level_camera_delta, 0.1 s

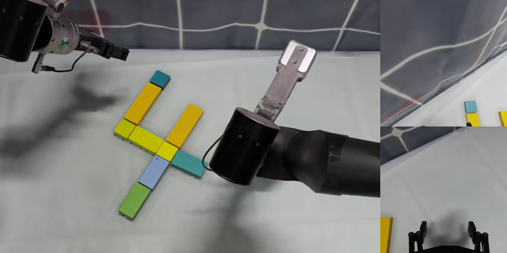R 134 756 369, 28 82 50, 87 1 -50, 70. L -151 719 521, 29 82 50, 86 0 -50, 70. Camera 852, 0 90 45, 100 0 0

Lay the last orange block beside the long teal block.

R506498498500500499501 L500500500500500500501
